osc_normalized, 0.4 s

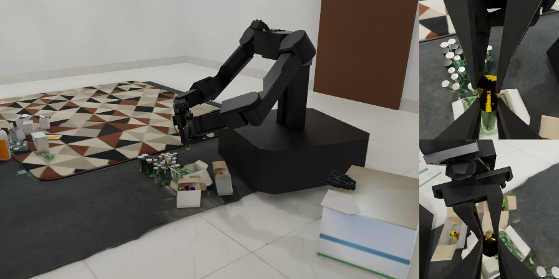R 445 -25 264, 13 85 -52, 97 -23 -13, 18. L 445 -4 232, 0 -82 -58, -100 1 -1, 17. Camera 954 1681 879, -33 -88 -34, -94 35 0

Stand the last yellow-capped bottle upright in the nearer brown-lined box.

[0.003, 0.022, 0.011, 0.165, -0.110, 0.058, 0.22, 0.017, 0.016, -0.001, -0.203, 0.009, 0.003, 0.78]
